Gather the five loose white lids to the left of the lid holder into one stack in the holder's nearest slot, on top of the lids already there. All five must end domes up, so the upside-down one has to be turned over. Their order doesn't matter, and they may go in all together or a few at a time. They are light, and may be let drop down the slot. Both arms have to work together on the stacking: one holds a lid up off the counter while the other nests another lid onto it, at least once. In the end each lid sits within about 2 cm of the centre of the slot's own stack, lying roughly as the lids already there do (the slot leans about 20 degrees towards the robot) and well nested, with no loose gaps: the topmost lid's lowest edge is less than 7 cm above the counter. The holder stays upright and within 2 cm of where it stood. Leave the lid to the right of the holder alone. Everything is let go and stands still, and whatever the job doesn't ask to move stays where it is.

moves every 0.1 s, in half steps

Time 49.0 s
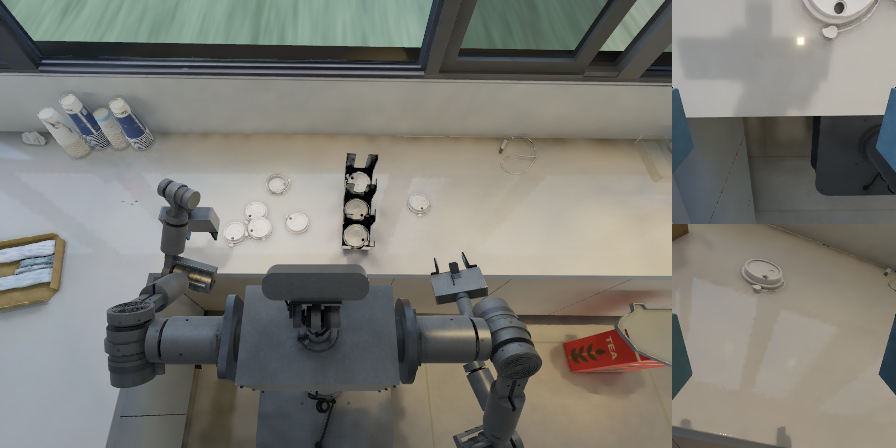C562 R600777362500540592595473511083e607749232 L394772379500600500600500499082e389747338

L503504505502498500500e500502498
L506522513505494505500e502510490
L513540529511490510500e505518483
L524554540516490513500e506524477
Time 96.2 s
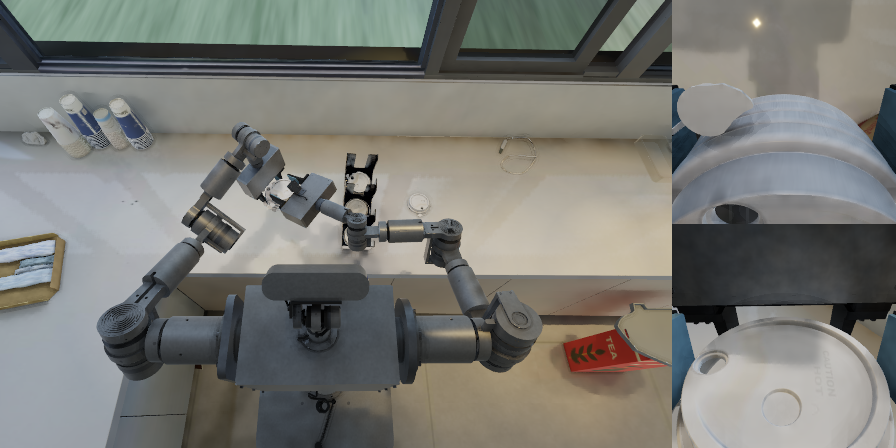C562 R462732402423531556557494582078e580718355 L452753411513599500556493582078e415707361

R479512517510498514490e487564469
R486522512509500510490e487558469
R493520505505498505490e493538479
R498512502e499516492
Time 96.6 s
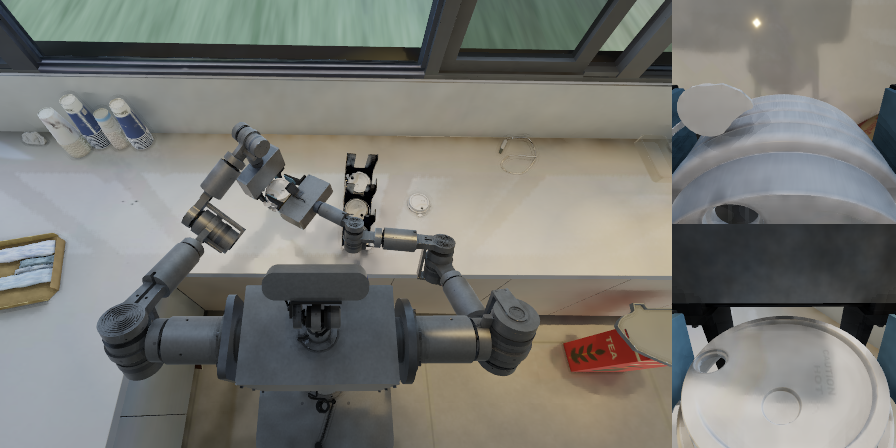C562 R459735404420524556556493583078e578728350 L452753411513599500556493582078e415707361

hold
hold
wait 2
R497508504
R497516508
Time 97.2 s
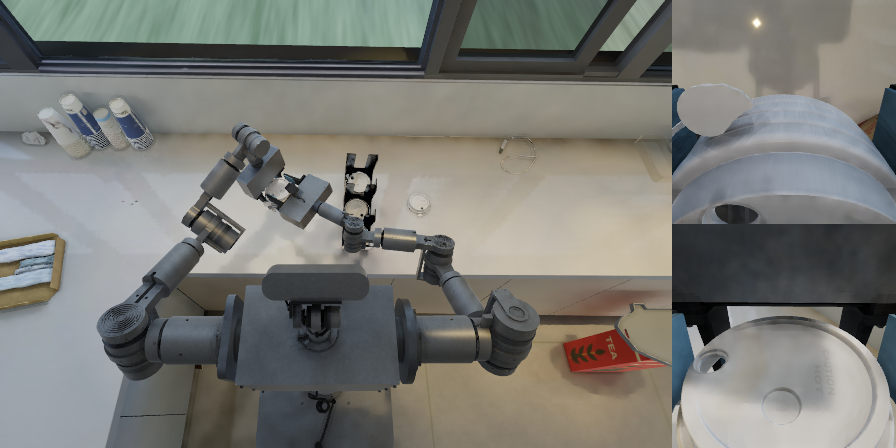C562 R459735405420523556556493583078e578729350 L452753411513599500556493582078e415707361

R497516504
R500510502e494518487
R493508505498502498490e488502496
R487508508497502495490
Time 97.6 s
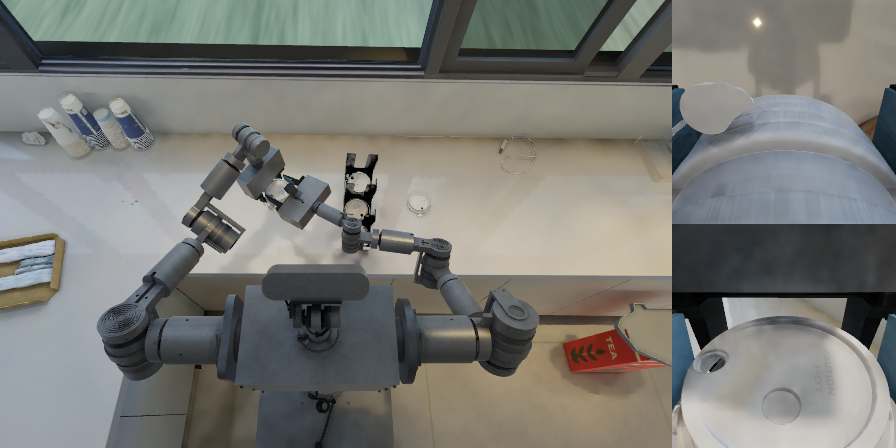C562 R457738406421524556556493582078e576730349 L452754411513599500556493582078e415707361

R493506507494500489490
R500504502490500486490
R502504500494500489490
R500504500e493506495
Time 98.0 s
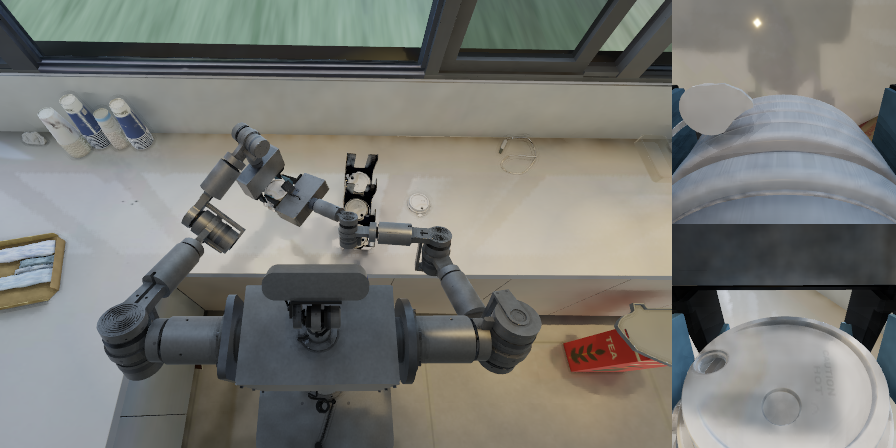C562 R457739406423533555556493583078e574722352 L452754411513599500556493583077e414707361

R500502500500500498514e493516491
R500500500498502500506
hold
hold
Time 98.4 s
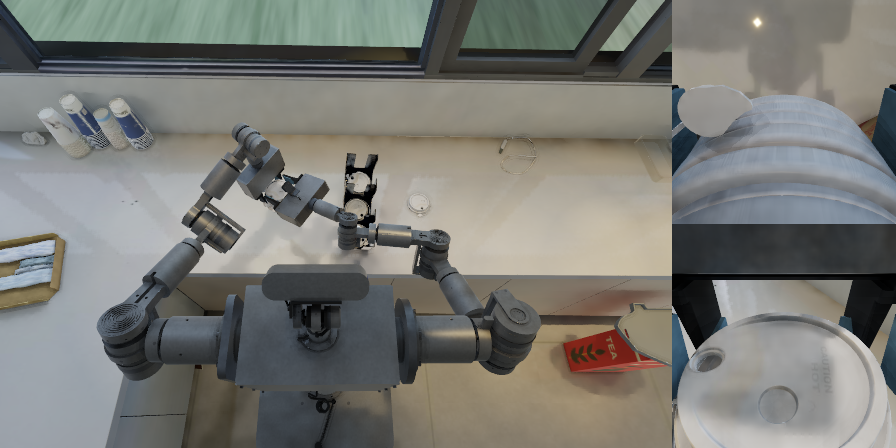C562 R457740406424534555556493582083e574724351 L452754411513599500556493582077e415707361

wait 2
R523474484508498512500
R544450467516498523500
R553450460514498525500
R555450463514498525500
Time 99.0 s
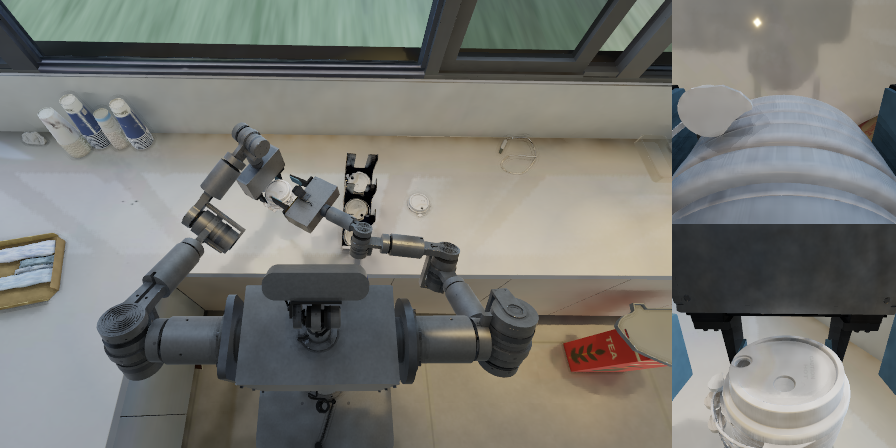C562 R465729399419516556556492583083e583736346 L452754411513599500556493582077e415707361

R532470479473506540500
R509498495426512553500
R500502500415512557500
R498500500417510559500
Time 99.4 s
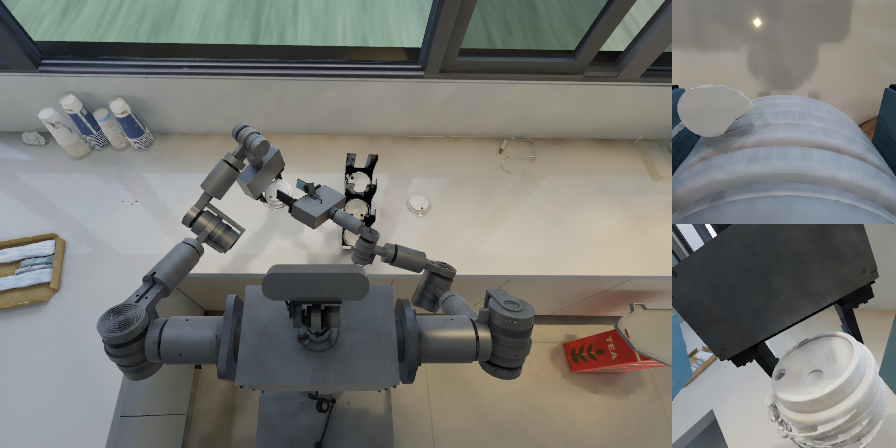C562 R468727398418511557553552567083e581747335 L452754411513599500556493582077e415707361

R498500498417510559500
R498500498417512559500
R498500498417512557500
R498500498415510559500e465514466
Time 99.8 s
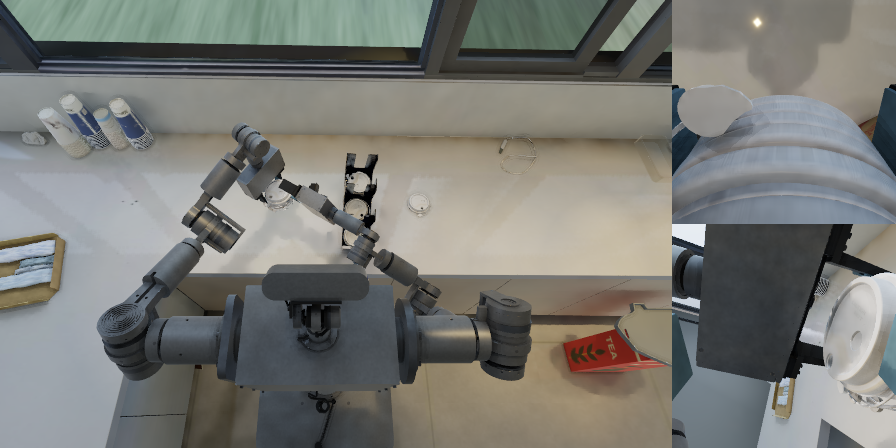C562 R468727398418511557522597513083e571753325 L452754411513599500556493582077e415707361

R498498498454506533500e489504490
R500500500493502505500
hold
hold
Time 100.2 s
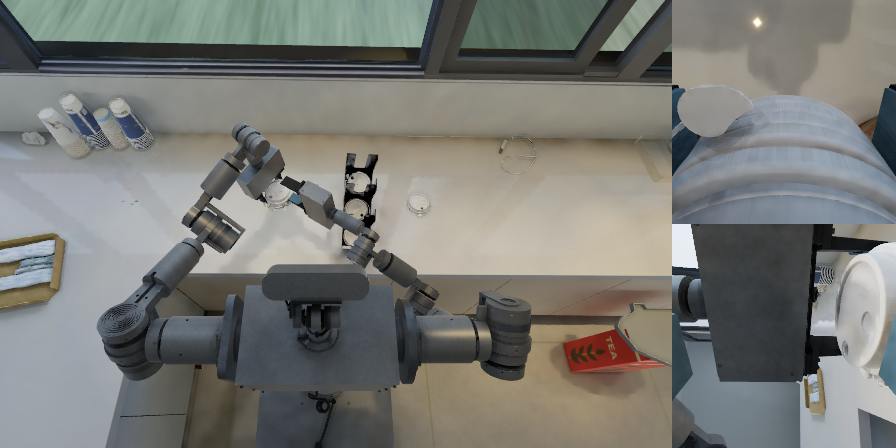C562 R468727398418511557513599500083e570754324 L452754411513599500556493582077e414706361

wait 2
L490464496
L483428495
L482414497
L482414497
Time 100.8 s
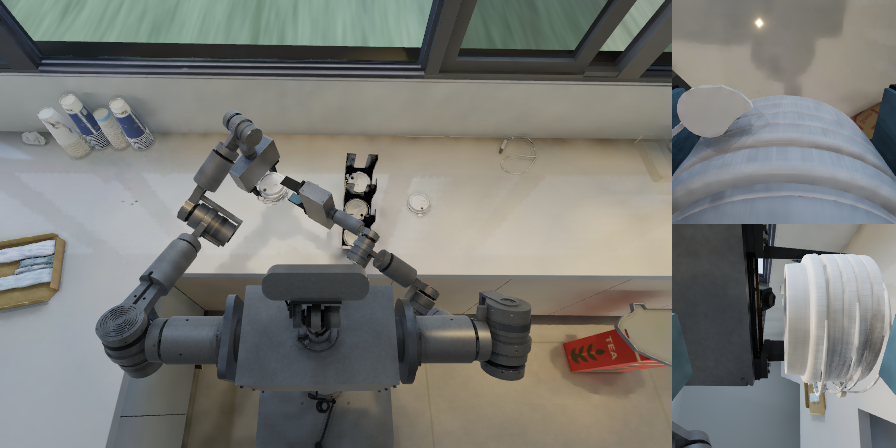C562 R468727398418511557513599500083e570754324 L449740410512599499557493582077e413700362

L490450500
L498488502e489490502
Le489498502
hold
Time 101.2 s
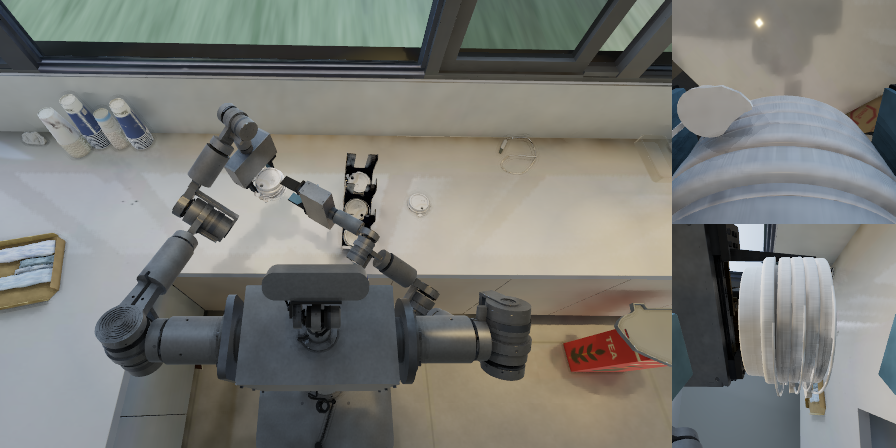C562 R468727398418511557513599500083e570753324 L448736409513599499557493582077e412696363

hold
hold
R487502508e498492512
R462504522e493476531
R450504534500500502500e486464544
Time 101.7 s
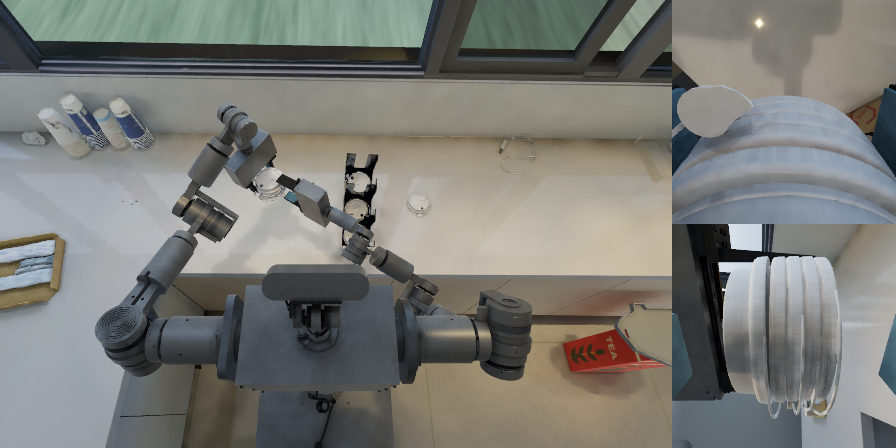C562 R463728401419511557512599499083e569751327 L448736409513599499557493582077e412696363

R461502530e490468535
R484500513e495486515
hold
hold
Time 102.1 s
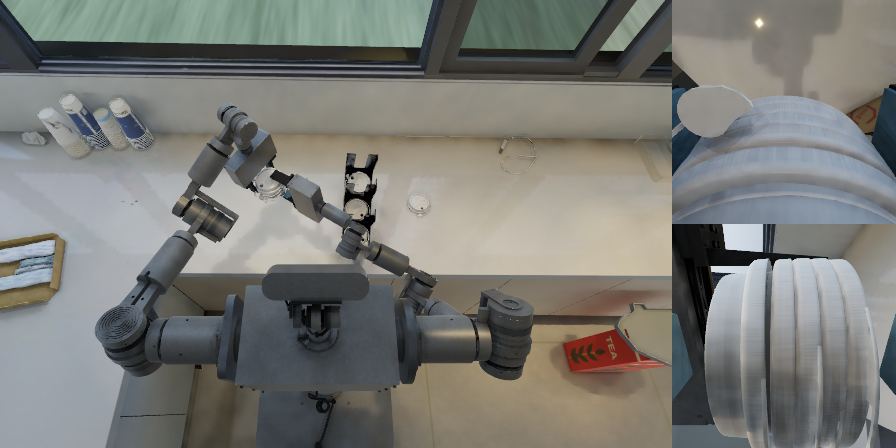C562 R460728404419510557512599499083e568747331 L448736409513599499557493582077e412696363

hold
hold
R500500500502500500460
R500500500502500500460
R500502500500500500475
